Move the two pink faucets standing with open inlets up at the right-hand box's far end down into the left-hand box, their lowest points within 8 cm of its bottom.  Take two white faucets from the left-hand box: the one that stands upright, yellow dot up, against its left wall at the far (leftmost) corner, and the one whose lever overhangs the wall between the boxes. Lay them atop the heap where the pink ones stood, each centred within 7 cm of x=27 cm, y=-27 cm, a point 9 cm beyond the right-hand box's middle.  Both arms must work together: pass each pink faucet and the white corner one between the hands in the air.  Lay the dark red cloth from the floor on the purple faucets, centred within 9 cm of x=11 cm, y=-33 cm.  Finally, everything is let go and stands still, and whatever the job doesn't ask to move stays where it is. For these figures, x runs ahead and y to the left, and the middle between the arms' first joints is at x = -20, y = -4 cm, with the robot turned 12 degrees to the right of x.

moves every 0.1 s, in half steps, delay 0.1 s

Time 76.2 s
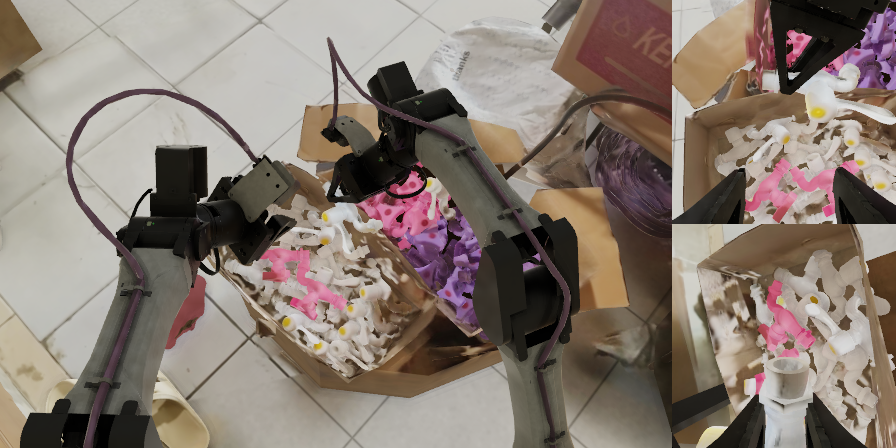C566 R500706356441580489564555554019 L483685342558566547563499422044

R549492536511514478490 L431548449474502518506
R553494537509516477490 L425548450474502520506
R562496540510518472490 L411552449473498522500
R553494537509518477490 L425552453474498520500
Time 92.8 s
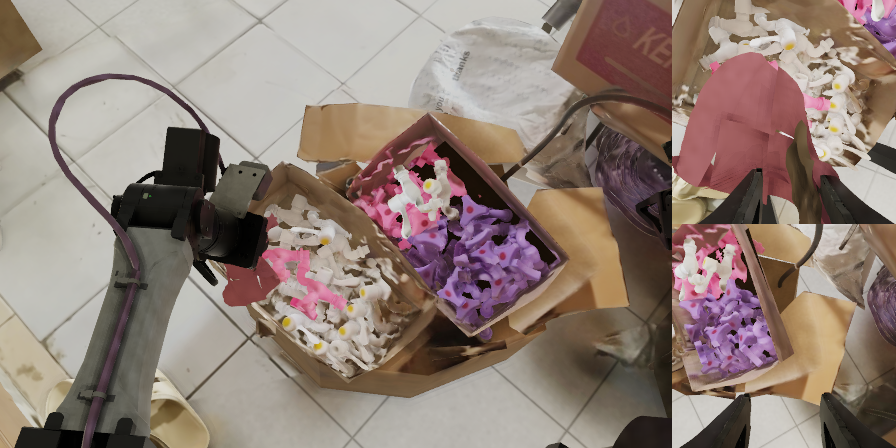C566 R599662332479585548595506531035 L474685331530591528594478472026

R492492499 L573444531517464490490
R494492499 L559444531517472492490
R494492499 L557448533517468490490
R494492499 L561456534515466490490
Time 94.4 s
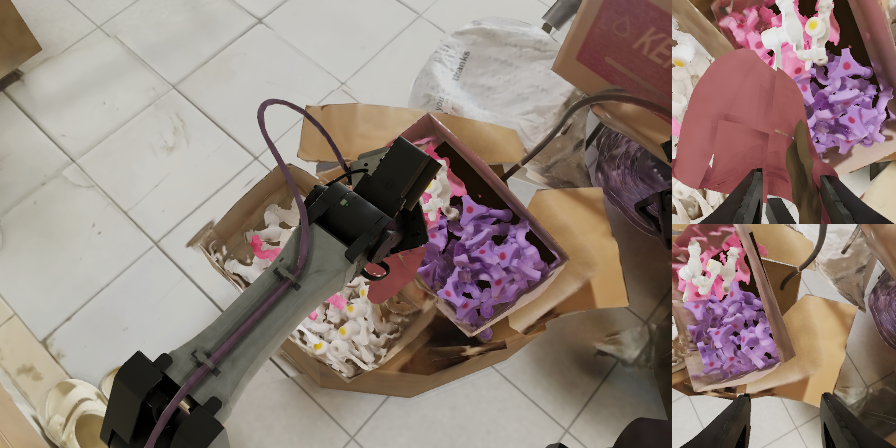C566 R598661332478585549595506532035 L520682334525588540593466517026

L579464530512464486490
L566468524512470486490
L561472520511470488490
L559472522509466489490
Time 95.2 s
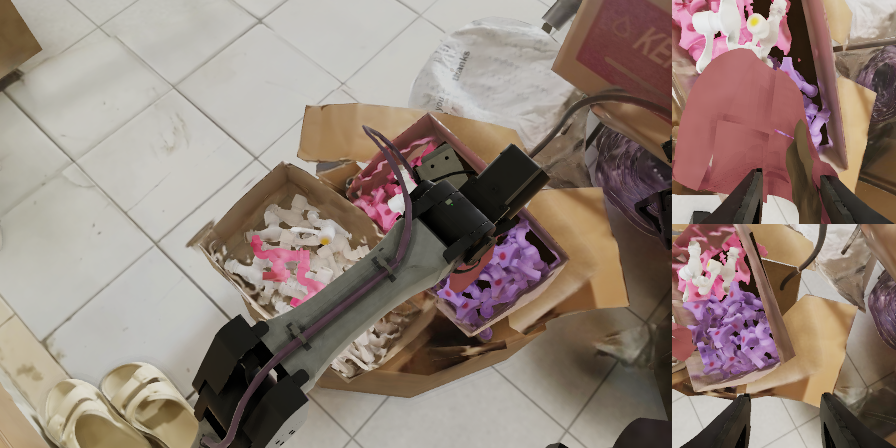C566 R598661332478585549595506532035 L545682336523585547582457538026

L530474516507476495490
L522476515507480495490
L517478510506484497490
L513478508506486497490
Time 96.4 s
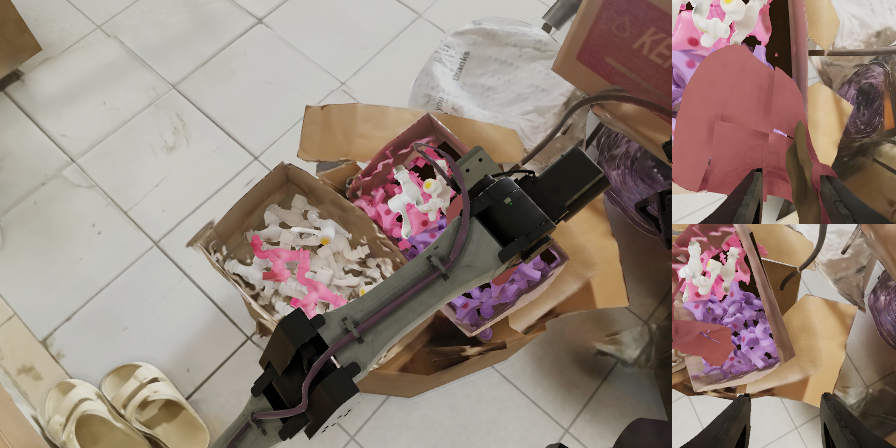C566 R598661332478585549595506532035 L557682338520584550572453551026

L491480507508496501490
L493480507508496501490
L493480507508498501490
L493480507506498501490
L493480507506498501490
L493480507506498501490
L495478509508498501490
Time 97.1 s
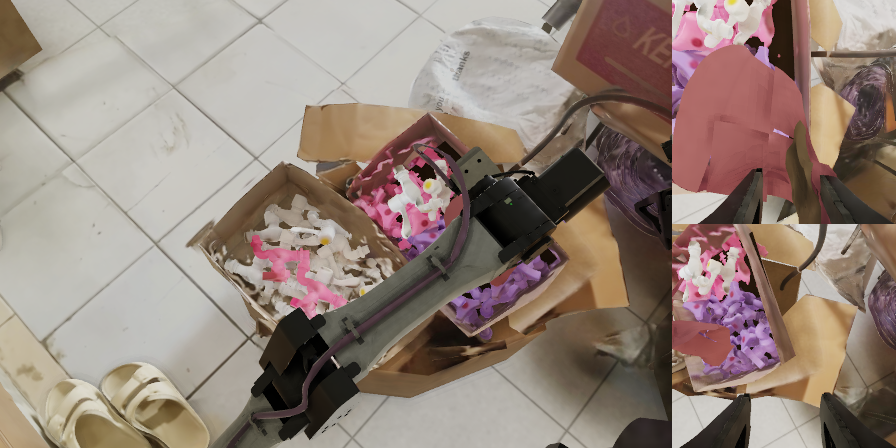C566 R598661332478585549595506532035 L557682337519584550572454551026

L495478511508498499490
L495480509508498499490
L497484508506498499490
L495484509506498499490
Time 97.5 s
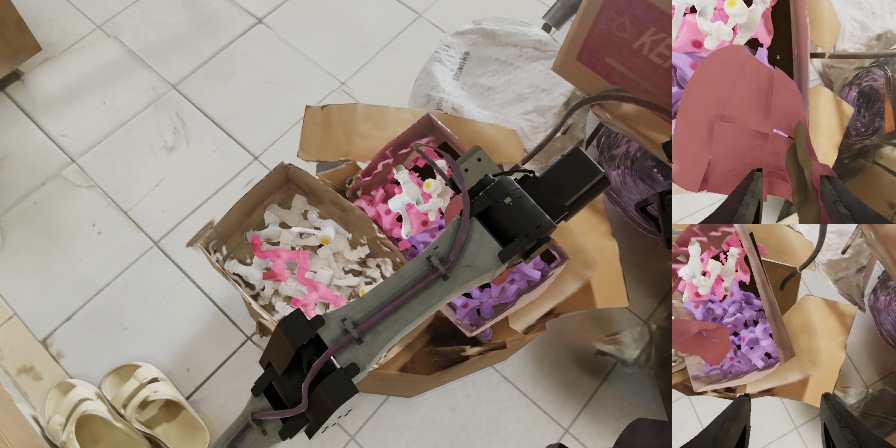C566 R598661332478585549595506532035 L557681337519584551572453551026

L495484509506498499490
L495484509506498501490
L497484508506498501490
L497484508506498499490
L495486507506498499490
L495488507506498501490
L495488507506498501490
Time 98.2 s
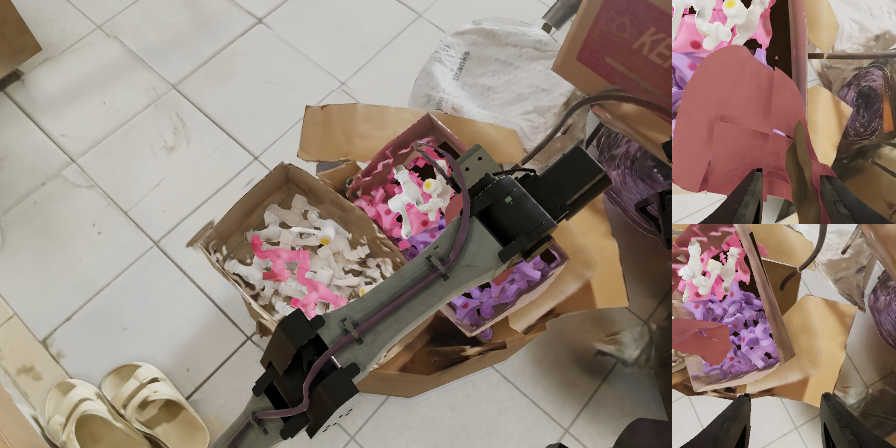C566 R598661332478585549595506532035 L557680338519584551572453551026

L495488507506498501490
L495488507506498499490
L495488507506498499490
L497488504
L497484506
L497482506506500499490
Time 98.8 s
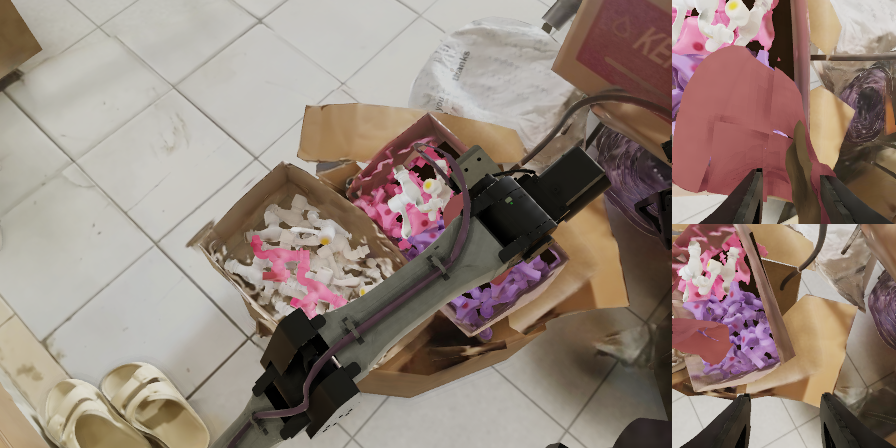C566 R598661332478585549595506532035 L556681338518584551572454551026

L499484506506500499490
L506512511507498495490
L514540516509498493490
L514540516509500491490
L523526523516500484490
L536508531521500475490
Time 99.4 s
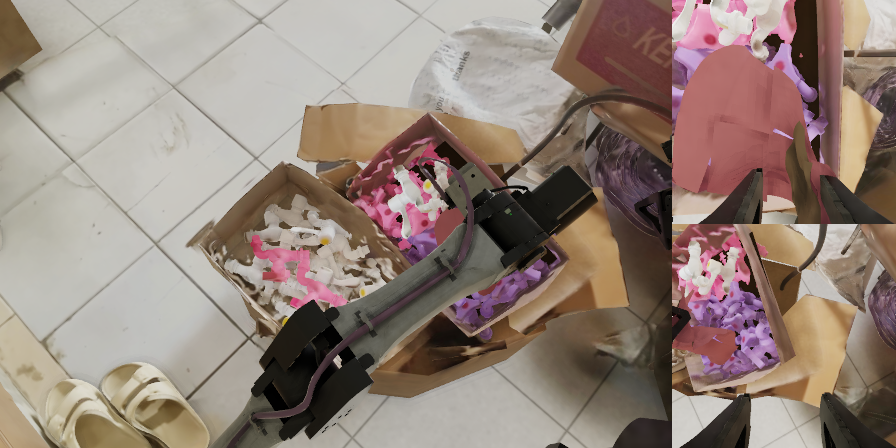C566 R598661332478585549595506532035 L556693338514586549574458553026

L541504537523500473490
L543498539523500473490
L548492542522500471490
L548500542521500475490
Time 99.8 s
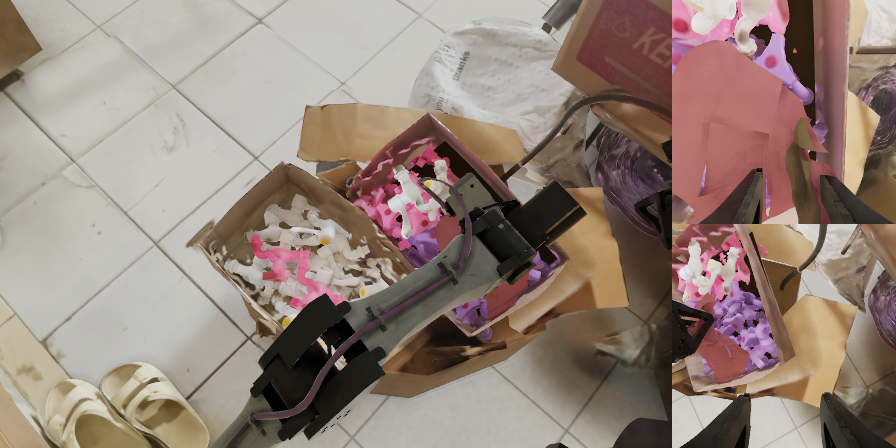C566 R598661332478585549595506532035 L560702341520582553571450550026

L546514540517500478490
L545530538515500480490
L541546535512500484490
L540552531510500485490
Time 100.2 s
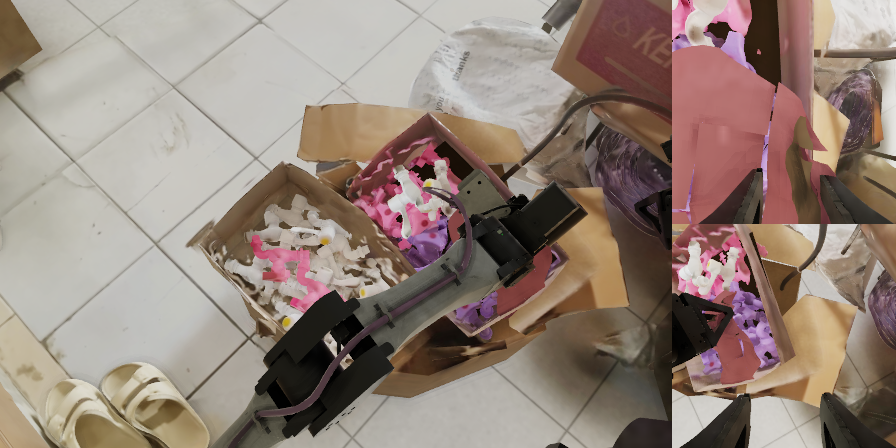C566 R598661332478585549595506532035 L566704346527575560565440546026

L531544520507502489490
L520524511503502492490
L511508507503502494526
L511496507503502494526
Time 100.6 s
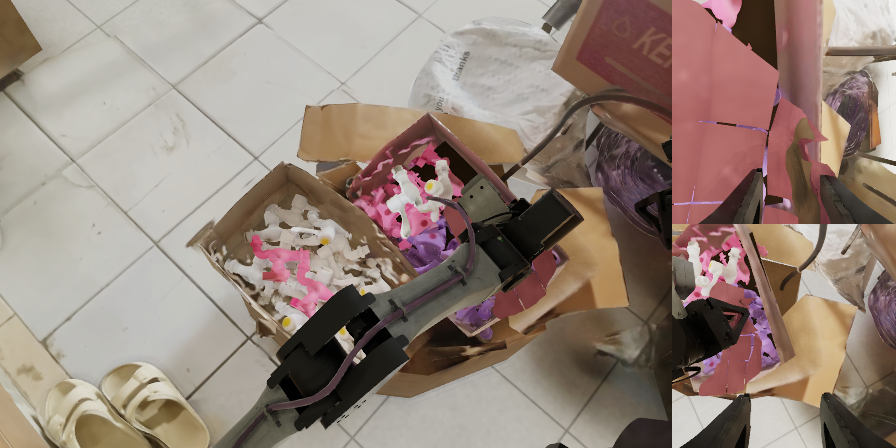C566 R598661332478585549595506532035 L569711348529573562563437545027

L509494505503502494523
L504500501
hold
hold
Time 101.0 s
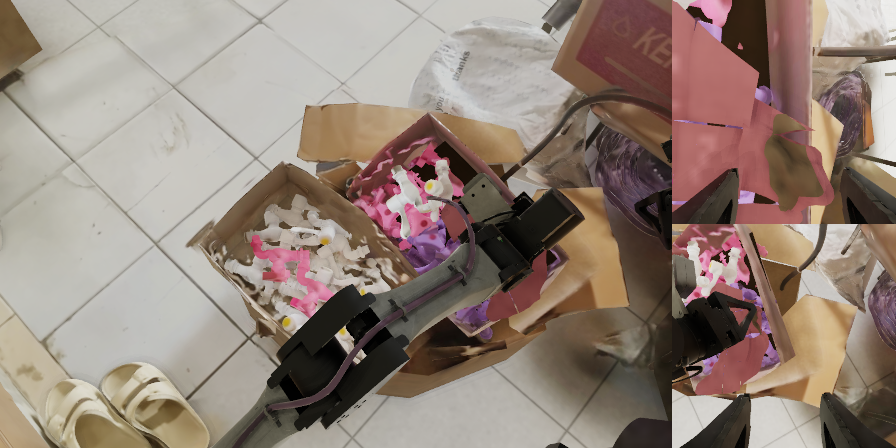C566 R598661332478585549595506532035 L570711349530572563562435544051

hold
L492482483
L483460464
L465432448496502501500
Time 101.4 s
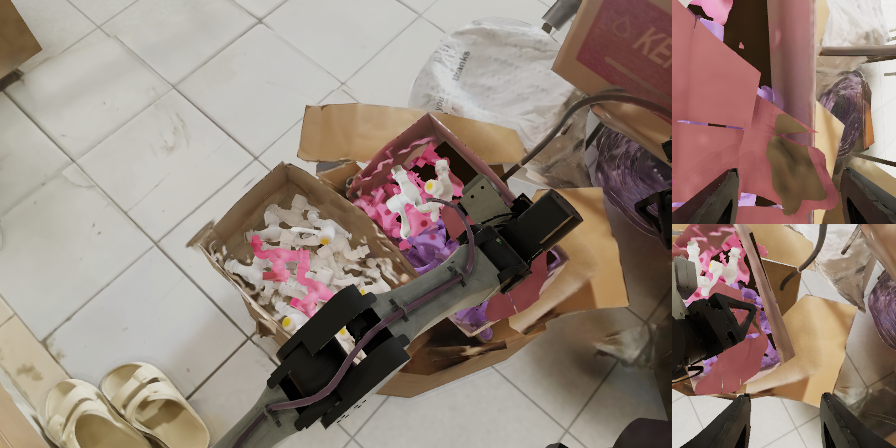C566 R598661332478585549595506532035 L569712348530572562562435544051

L456398443498502500500
L436374444493500507500
L416364449490500513500
L395372452489500522500
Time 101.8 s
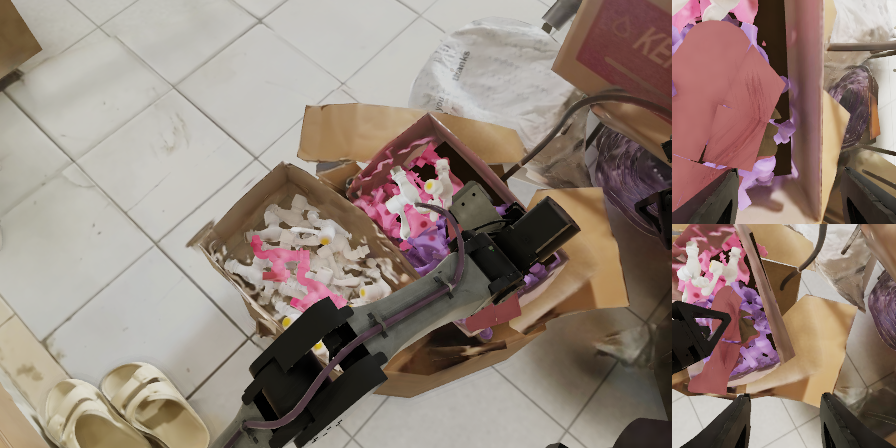C566 R598661332478585549595506532035 L564704341529574560565438545051

L382384451487502526500
L380408464489504526500
L382430475493506525500
L386446481495508525500
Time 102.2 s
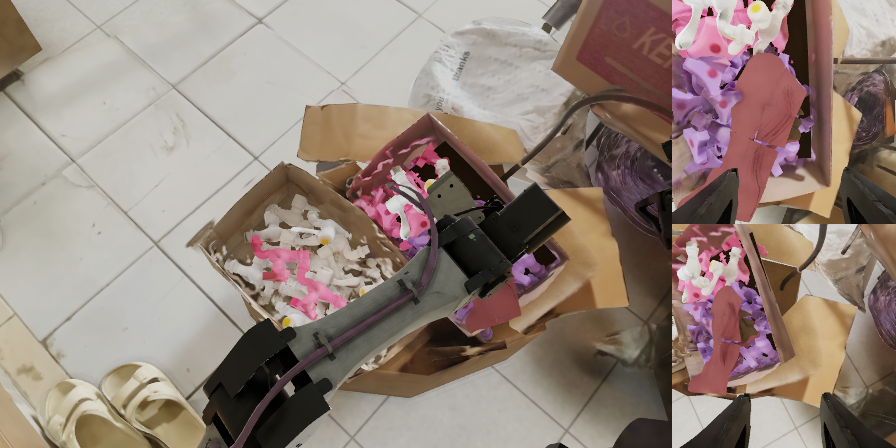C566 R598661332478585549595506532035 L548687334520581556571449549051

L419468481497508521500
L421478482497510521500
L415482485498512518500
L397480487501512520500
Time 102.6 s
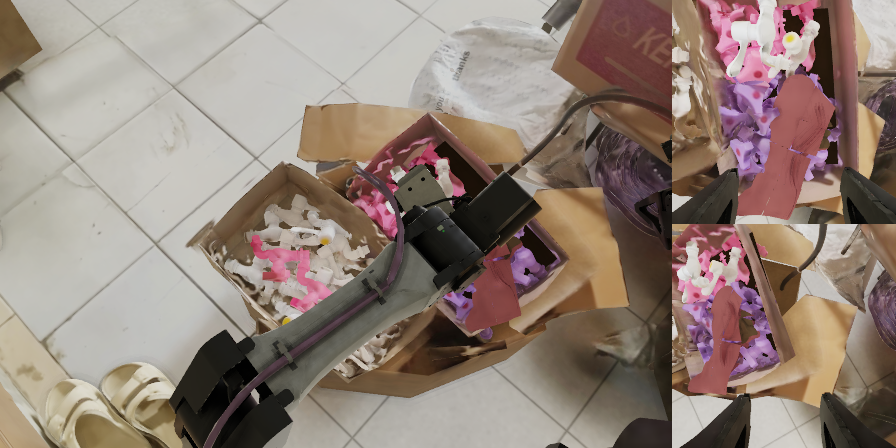C566 R598661332478585549595506532035 L537684332514583553576456548051

L414470493504510516500
L421464494506512513500
L418470493506514515500
L402478491505514520500
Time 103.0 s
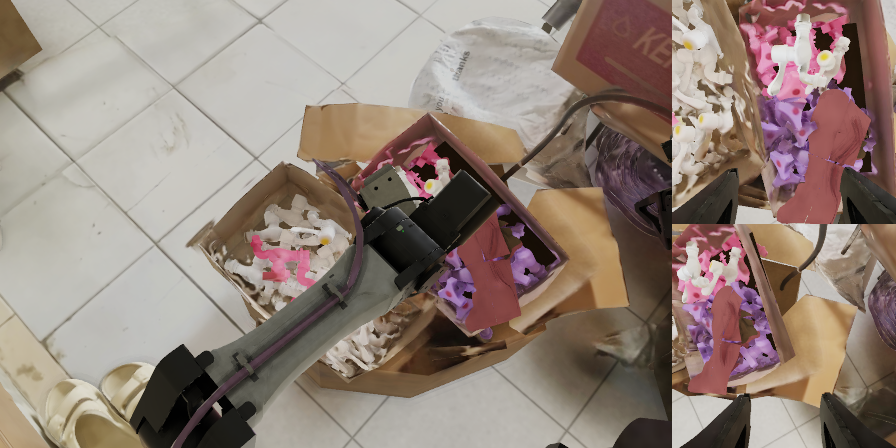C566 R598661332478585549595506532035 L523683331508585552582465546051

L421476494504512516500
L425472496506514515500
L421476494504514516500
L404480491505514520500
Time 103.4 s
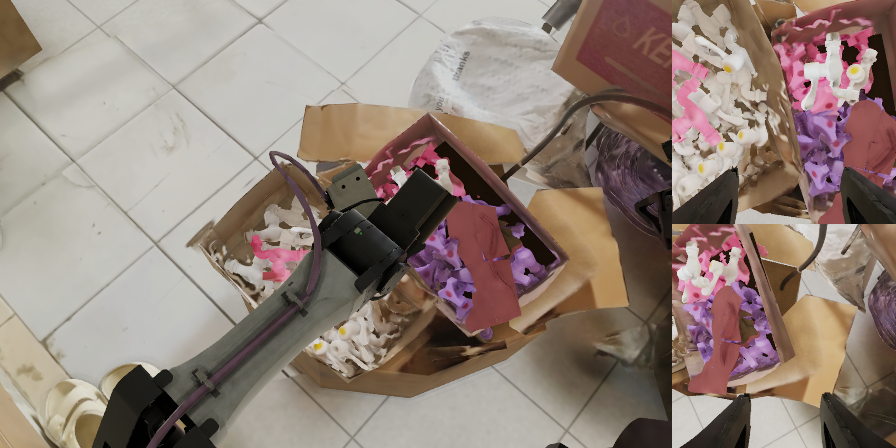C566 R598661332478585549595506532035 L513683331504585552585470543051

L421476494504512516500
L422476492506514515500
L420478492504514518500
L406484490505514520500
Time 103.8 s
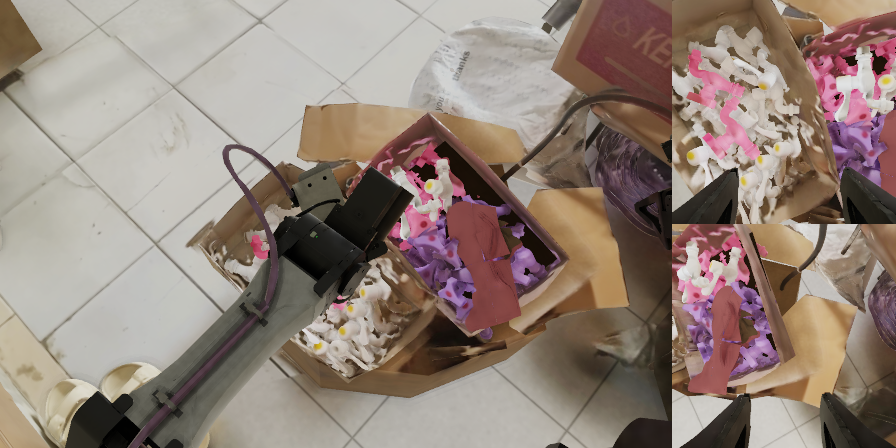C566 R598661332478585549595506532035 L499682330498585552590478539051

L427480494504514516500
L426480492504514516500
L425480494504516518500
L412484492505516520500
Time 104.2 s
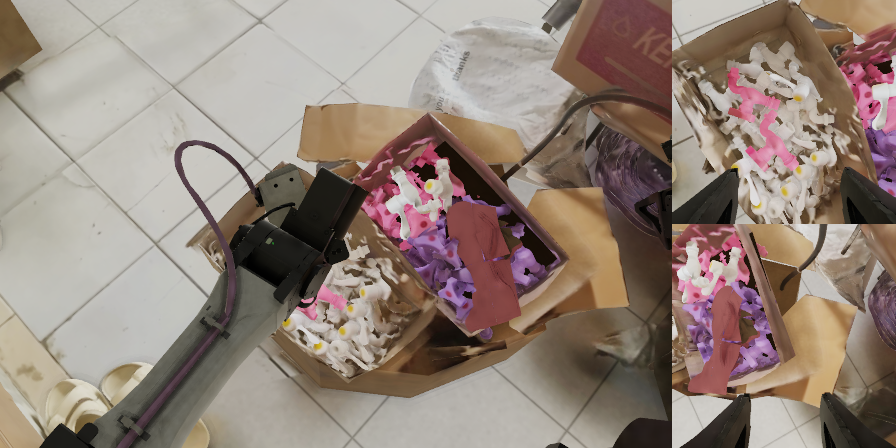C566 R598661332478585549595506532035 L486682329493585552592486535051

L428480493506514515500
L441480494506514513500
L453480498506514511500
L453482498505514509500
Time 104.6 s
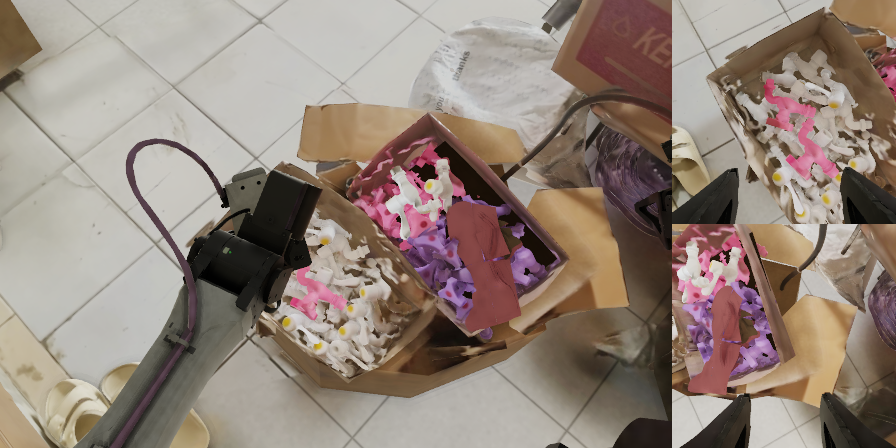C566 R598661332478585549595506532035 L475681328488585552595494532051

L459482497507512507500
L467480498507510507500
L476480499507510505500
L480482501507508505500
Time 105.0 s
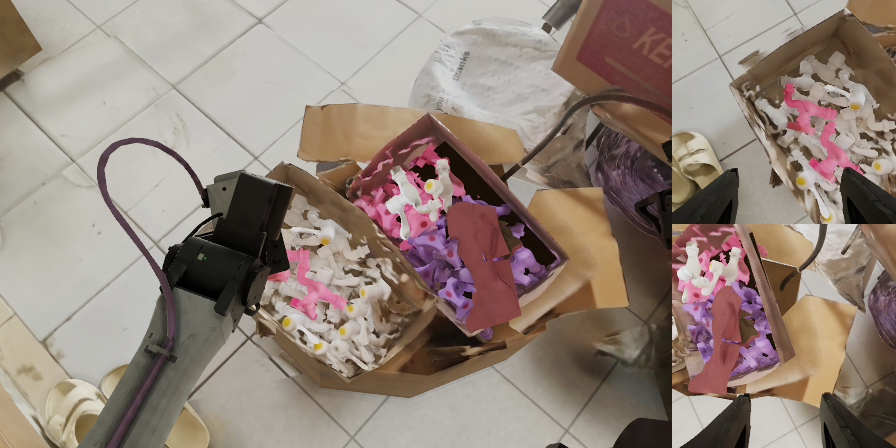C566 R598661332478585549595506532035 L469681328486584552596498529051

L478484501506508503500
L480482499506506503500
L480480501508506503500
L486480500508506501500
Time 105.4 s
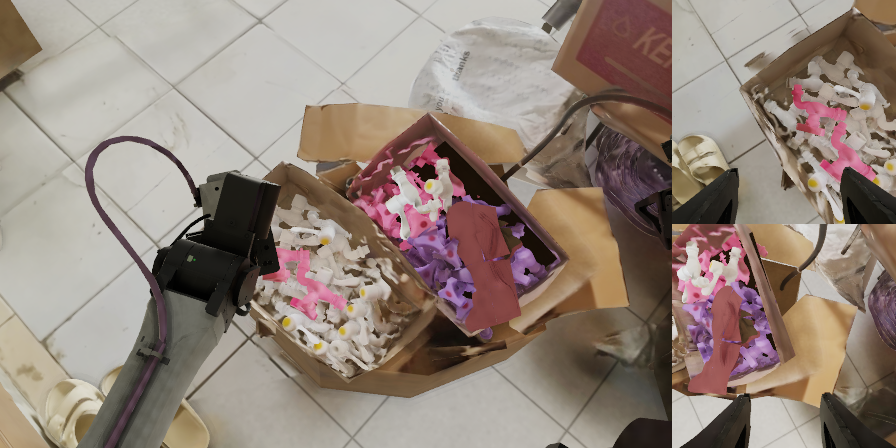C566 R598661332478585549595506532035 L465681328485584552596500527051

L490482499508504501500
L494482501508504499500
L496482503508504499500
L496480503506502499500
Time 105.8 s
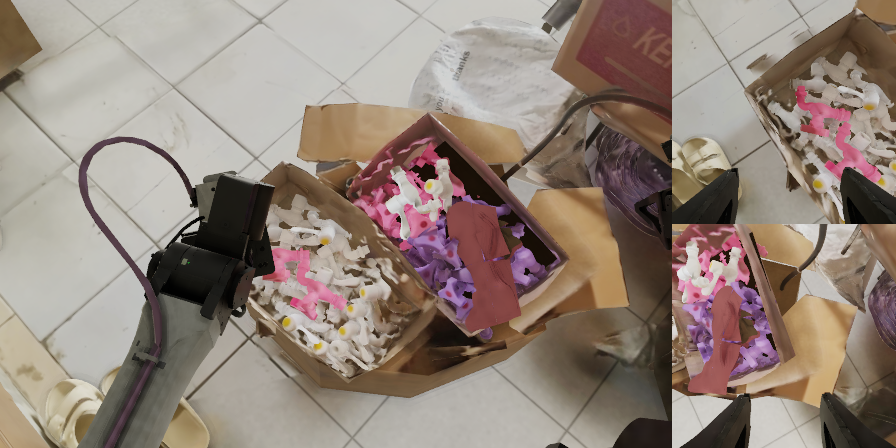C566 R598661332478585549595506532035 L464681328485584553597501526051

L496480503508502499500
L496480501508502499500
L496480501506502499500
L496480501506502499500
L496480501508502499500
L496480501508502499500
L496480501508502499500
L496480501506502499500
L496480501506502499500
L498484502506500499500
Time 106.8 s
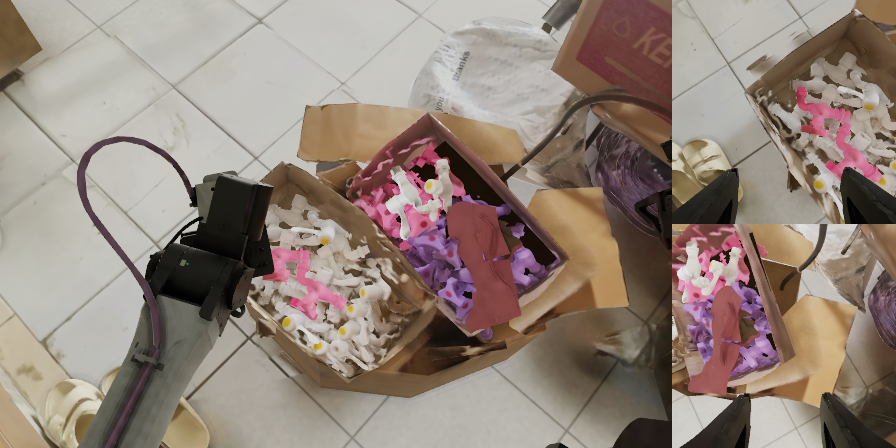C566 R598661332478585549595506532035 L464681328485583553597501525051

L498486502
L498486502
L498486502
L498486502
L498486502
L498486502
L498488502
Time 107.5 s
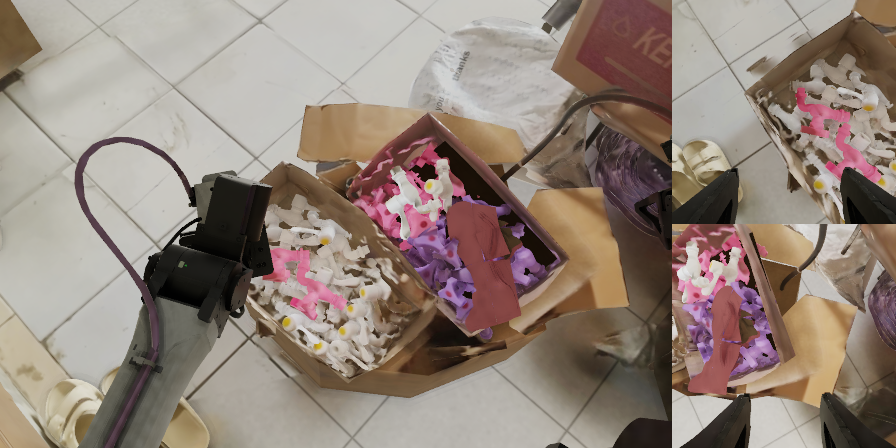C566 R598661332478585549595506532035 L464680328485583554597501525051

L498492502
L499494504
L501496504
L501496504
L525504505498518500496
L549512508496534503500
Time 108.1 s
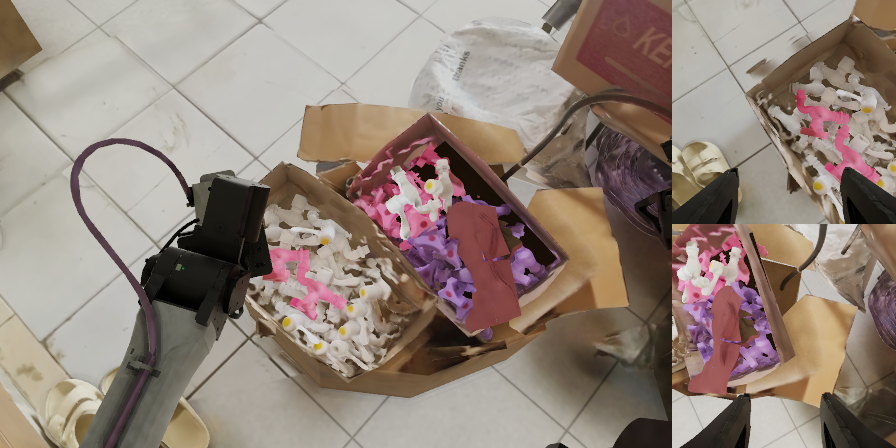C566 R598661332478585549595506532035 L464679328485582555597501525051

L572522509494548503492
L584530509491556505495
L588538508489560506492
L586542507487560508495
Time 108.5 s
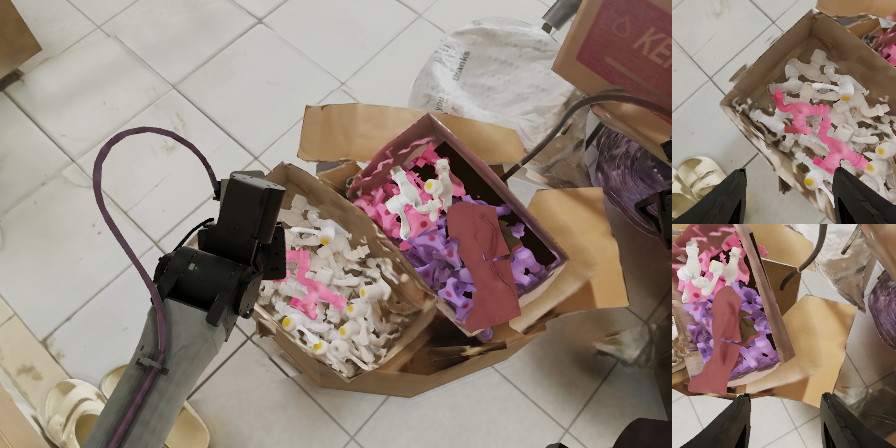C566 R598661332478585549595506532035 L471680329494582556600502508043

L588538506489562506492
L588536506491562505495
L590530508491562505492
L592526510492562503495
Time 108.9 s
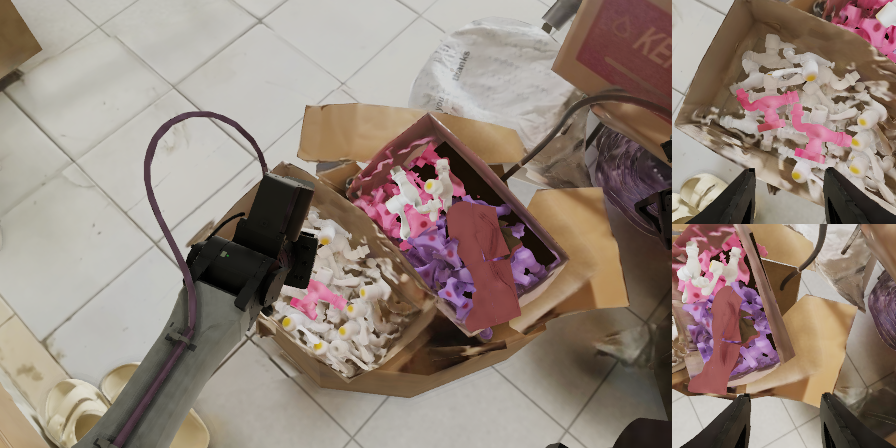C566 R598661332478585549595506532035 L483686330506586551598505480034

L594524510492562503492
L592526508492562503495
L591528504492562503493
L591528504490564503495
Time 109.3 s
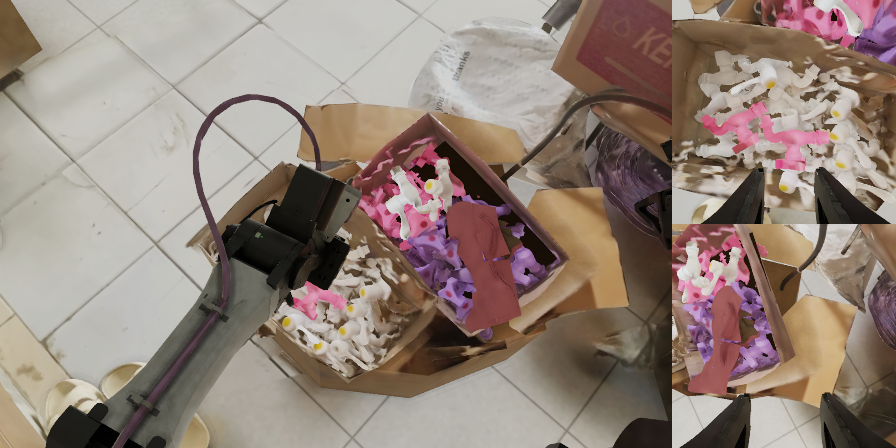C566 R598661332478585549595506532035 L497691332518589543586507450024

L591530502490564503492
L591530500490564503494
L588534492486564504492
L587536488485564506495
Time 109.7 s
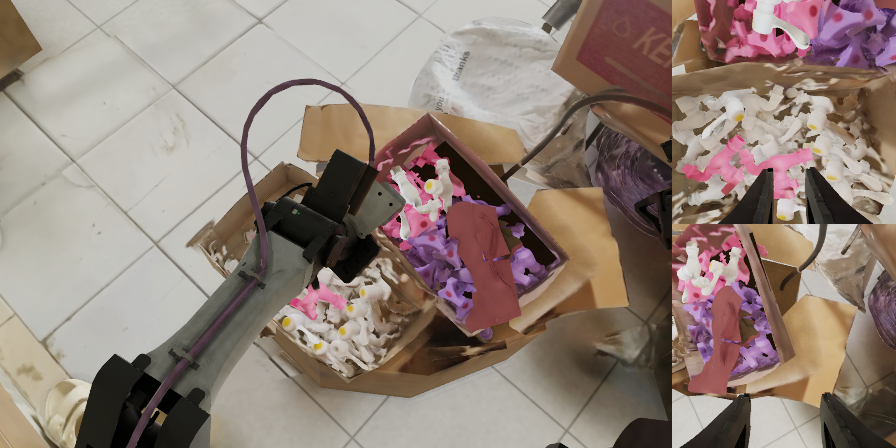C566 R598661332478585549595506532035 L510694334527590534568507427014

L585538487485562506495
L582540483485564506500
L580544479483562506500
L578548479483560506500
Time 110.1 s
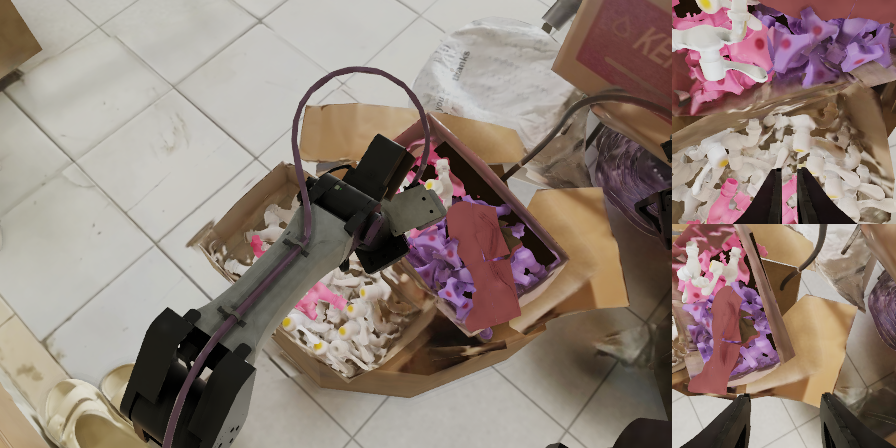C566 R598661332478585549595506532035 L524698336533592523544506410007

L570564477483550506493
L557574474485538506493
L541572472484528504500
L531566478486518502500
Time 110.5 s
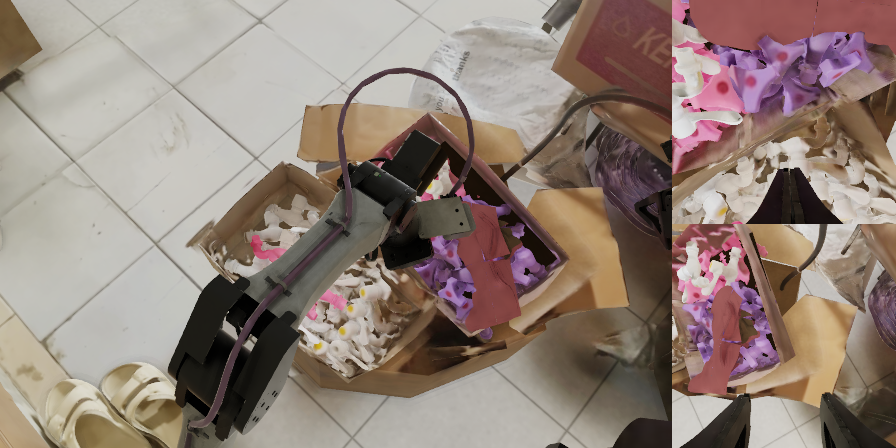C566 R598661332478585549595506532035 L534705336533594512523504403000

L528554486490512499500
L529548490494508499500
L529544488494506499500
L524544487492504499500
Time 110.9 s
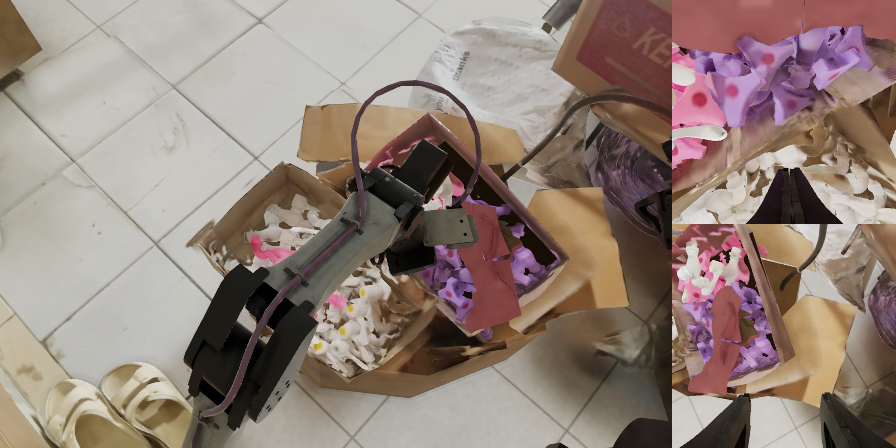C566 R598661332478585549595506532035 L536711335533594509519503402000

L520546485492504499500
L516548484490504501500
L514548482490504501500
L513552478488502502500
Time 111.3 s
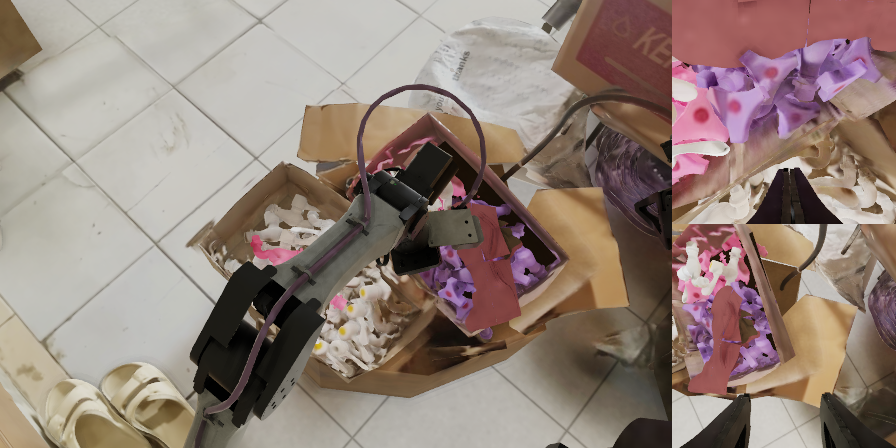C566 R598661332478585549595506532035 L538712336534593511518504402000

L511548476488502502500
L509544477488502504500
L507540475486502504500
L505538475486502504500
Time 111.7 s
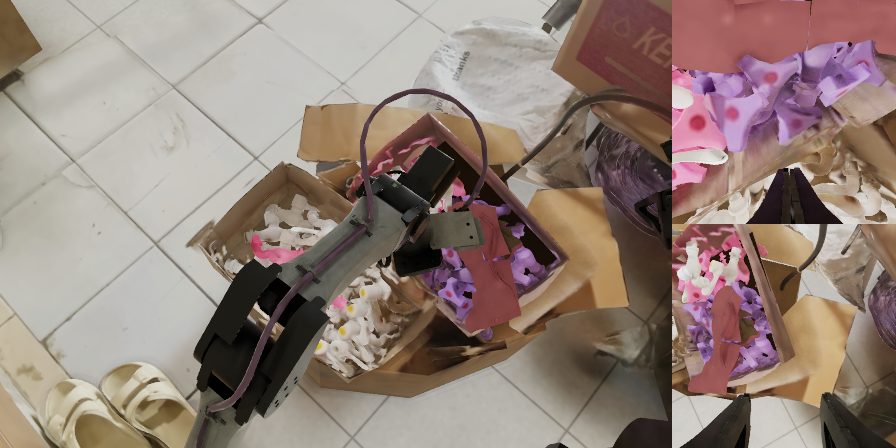C566 R598661332478585549595506532035 L540714336535593511518505402000

L505536477488502504500
L505534477488502502500
L505534477488502502500
L503534475488502504500
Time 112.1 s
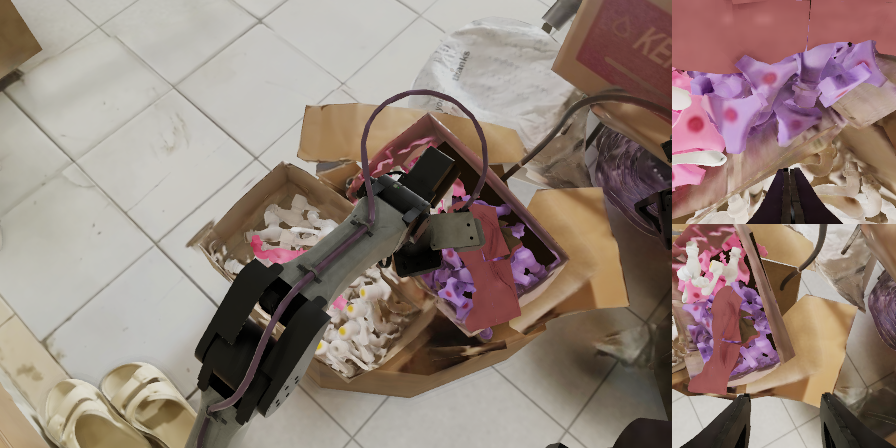C566 R598661332478585549595506532035 L540715337535593511518505402000

L503536475486502504500
L503536475486502504500
L503534475486502504500
L503536475486502504500
L503534475486502504500
L503534475486502504500
L503534475486502504500
L503534475486502504500
L503534475486502504500
L503530475488502504500
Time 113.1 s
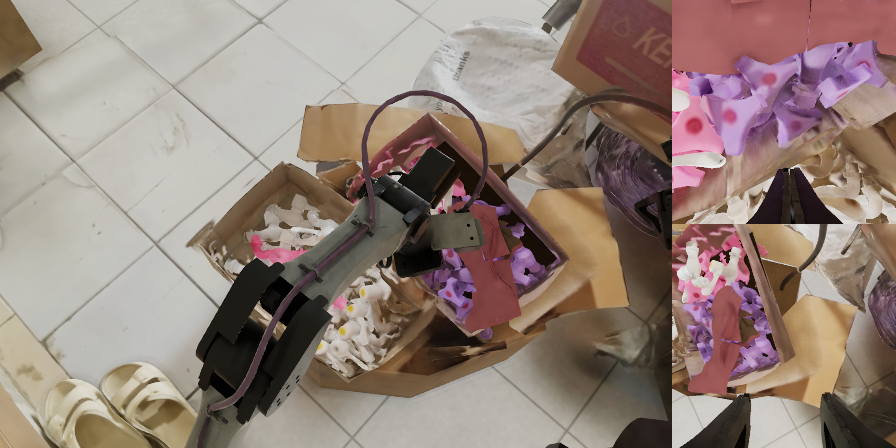C566 R598661332478585549595506532035 L540715337535593511518505402000

L502518482490500501500
L500506488
L497504492
L497504492
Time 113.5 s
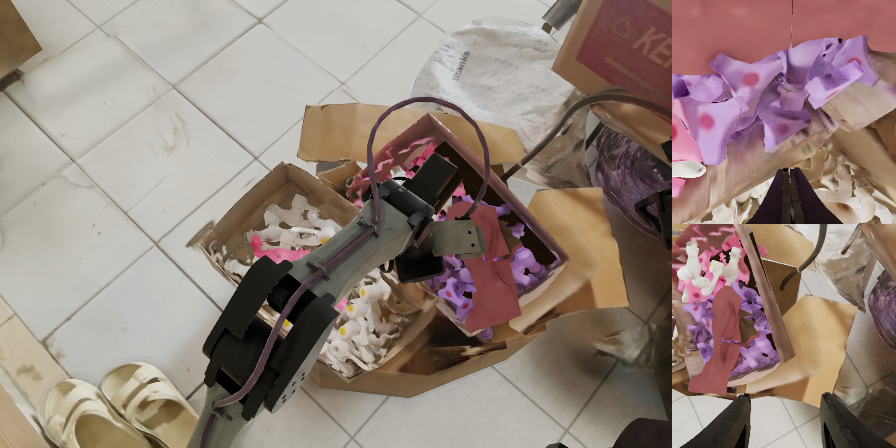C566 R598661332478585549595506532035 L541719334534594507516501401000

L497504494
L497504494
L497504494
L495504495
L497510494
L499516496
L501520496
L504524497
L506522497
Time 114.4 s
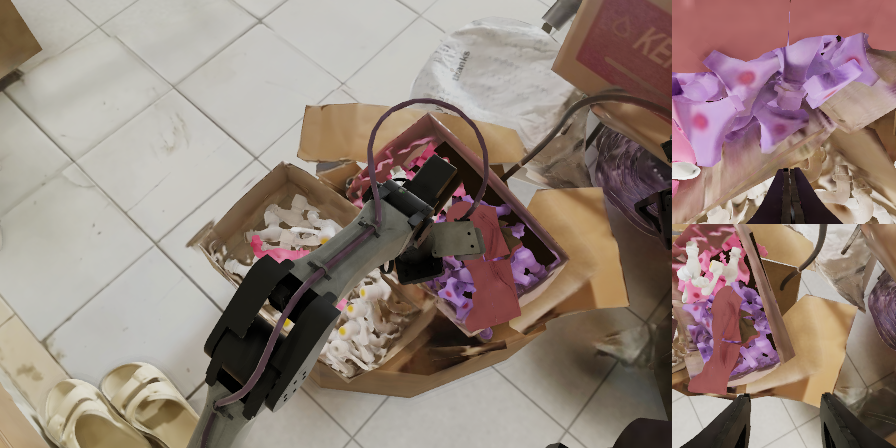C566 R598661332478585549595506532035 L541720334533594505517500401000

L508522499
L510520501
L510520501
L508520501
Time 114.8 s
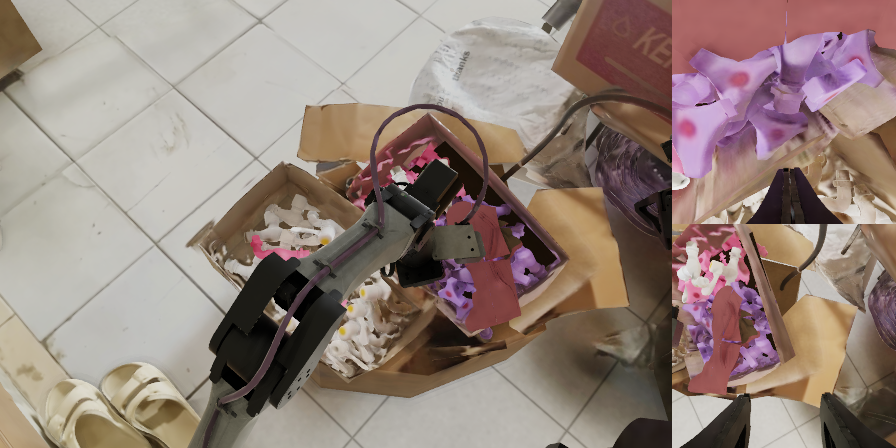C566 R598661332478585549595506532035 L541723334533594505517499401000

L508520501
L508520503
L508520503
L508522501
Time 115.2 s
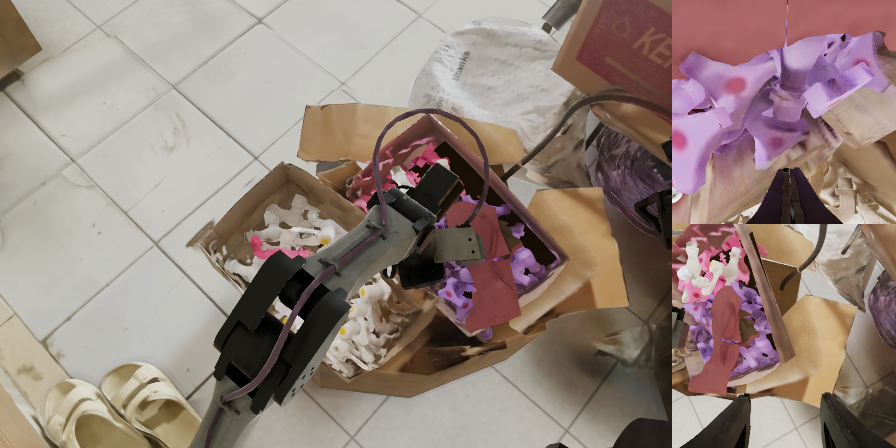C566 R598661332478585549595506532035 L542726334533594505517499401000

L508520501
L510520501
L508520501
L508522503
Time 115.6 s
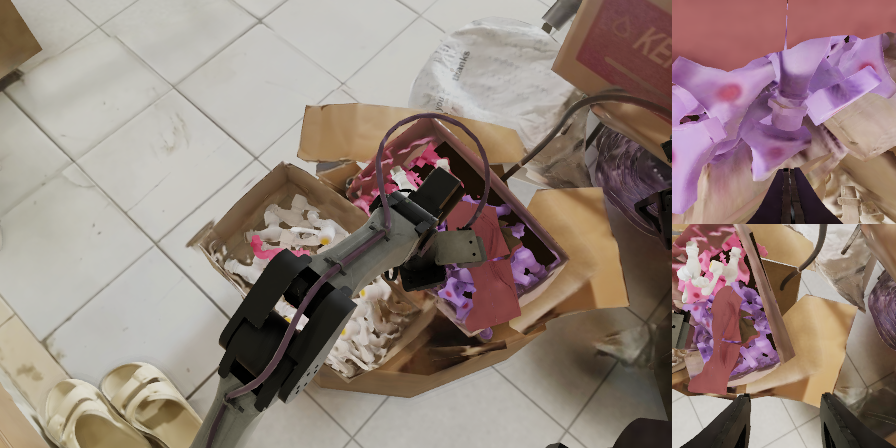C566 R598661332478585549595506532035 L543728334533594505517499401000

L508520503
L510520503
L510516503
L515508504
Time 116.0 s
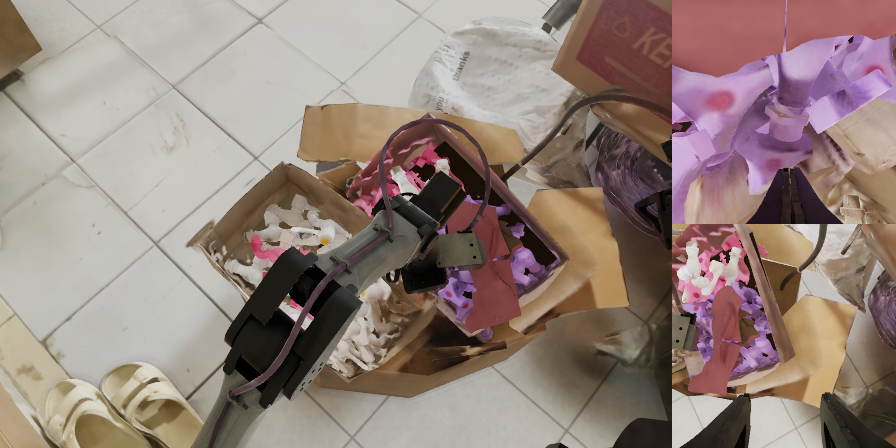C566 R598661332478585549595506532035 L544731334533594504517498401000

L517504506
L519498508
L524494511
L526490513
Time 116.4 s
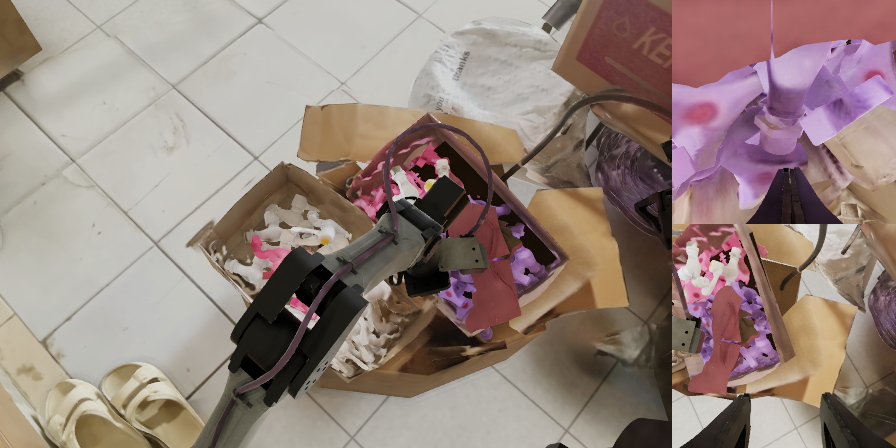C566 R598661332478585549595506532035 L545733333532595503517498401000

L522490513
L519492510
L517494508
L517496508
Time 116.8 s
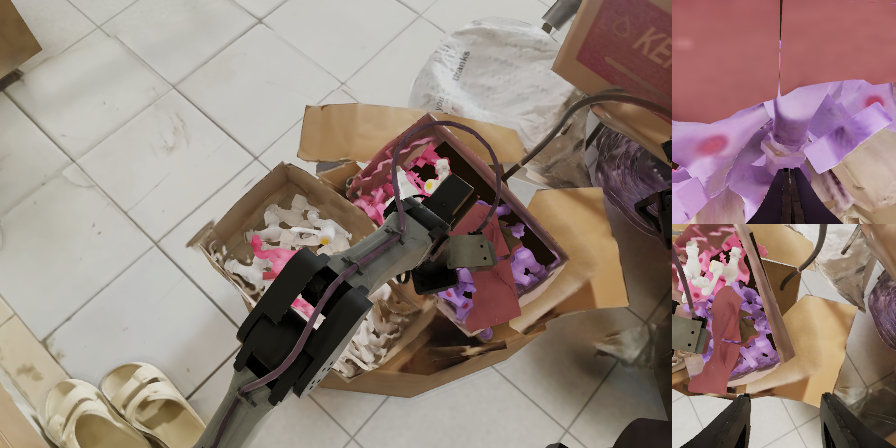C566 R598661332478585549595506532035 L549733334534594504516499401000

L517496508
L517496508
L515494508
L513496506
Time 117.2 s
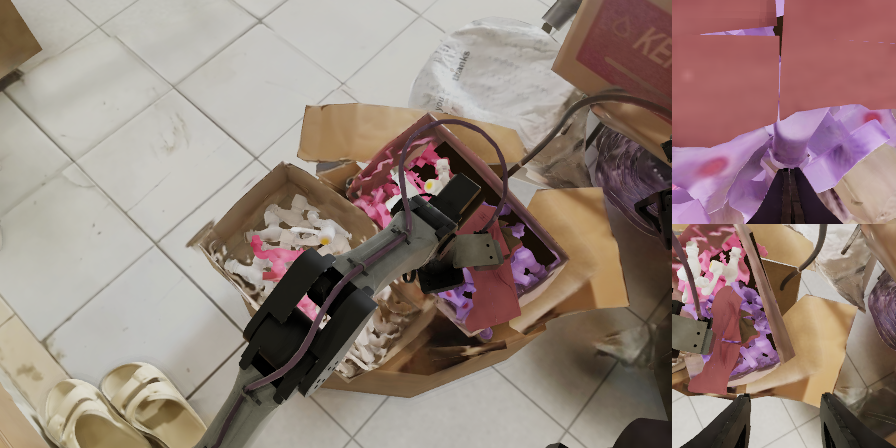C566 R598661332478585549595506532035 L551732334534594504516498401000

L509498507
L505498507
L503498508
L503498508
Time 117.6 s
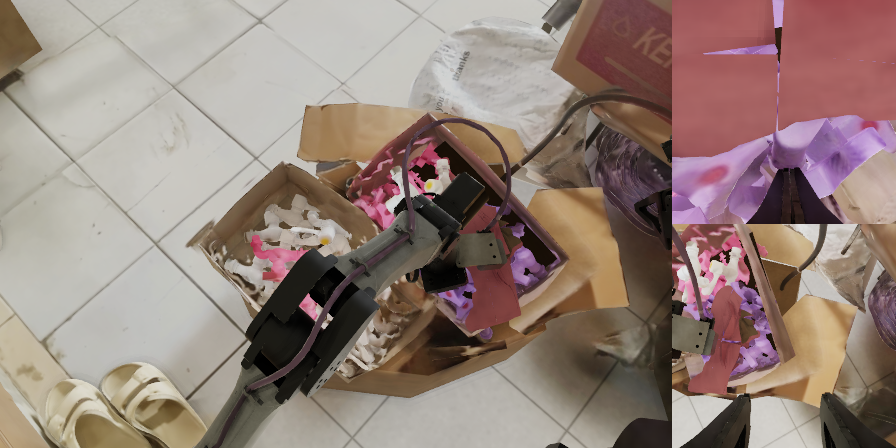C566 R598661332478585549595506532035 L552732334534594504517498401000

L503500508
L503500508
L503498508
L503500508
L503498508
L503498508
L503500508
L503500508
L503498508
L503498508
L503498508
L503498508
L503500508
L503498508
L503500508
L503500508
L503500506
L503500506
L503500506
L503500506
L509500507
L515500508
